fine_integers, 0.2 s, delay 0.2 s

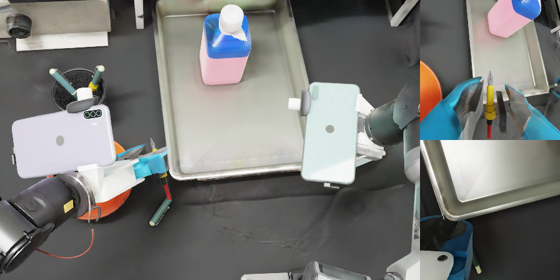R 229 -342 75, 21 4 -98, 93 -31 18, 24. L 251 -20 139, 48 -55 -68, -16 -82 55, 6. Camera 4 3 866, 34 -15 -93, -18 -98 9
22948,-34210,7509,24558,17905,2972,2417,25105,-2018,13933,24312,-6,6956,614

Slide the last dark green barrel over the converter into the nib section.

23118,-40952,6367,22518,20463,1032,2418,25104,-2019,13934,24314,11,6957,0
